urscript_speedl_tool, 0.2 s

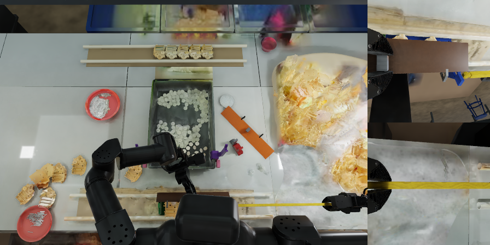R 682 1294 63, -26 97 0, -1 0 100, 12. L 49 1286 105, 39 65 -65, 0 -70 -71, 26. Camera 1389, 0 94 35, 100 0 0

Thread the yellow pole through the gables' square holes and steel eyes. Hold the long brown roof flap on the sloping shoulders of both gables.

speedl(in_tool([0.000, 0.000, 0.000, 0.00, 0.00, 0.00]), a=5) # right
rq_move(255) # right
speedl(in_tool([-0.007, 0.005, 0.020, 0.00, 0.00, 0.00]), a=5) # left
rq_move(255) # left
